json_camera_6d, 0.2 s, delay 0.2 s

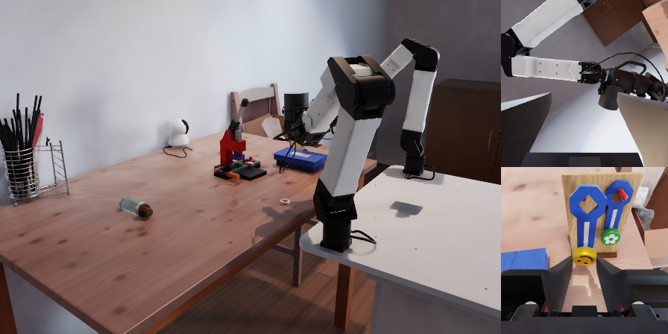R 214 -118 1604, -56 42 71, 69 -24 69, 29. L 232 -136 1213, 66 -20 72, -47 64 61, 65. Camera 502, 1 -94 -33
{"right": {"position": [0.214, -0.118, 1.604], "rotation": [-0.460, -0.875, 0.149, 0.686, -0.243, 0.686], "gripper": 0.029}, "left": {"position": [0.232, -0.136, 1.213], "rotation": [0.585, 0.744, -0.323, -0.474, 0.636, 0.609], "gripper": 0.065}}

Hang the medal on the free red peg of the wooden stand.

{"right": {"position": [0.214, -0.118, 1.604], "rotation": [-0.460, -0.875, 0.149, 0.685, -0.244, 0.686], "gripper": 0.000}, "left": {"position": [0.171, -0.123, 1.201], "rotation": [0.627, 0.740, -0.243, -0.597, 0.657, 0.460], "gripper": 0.066}}
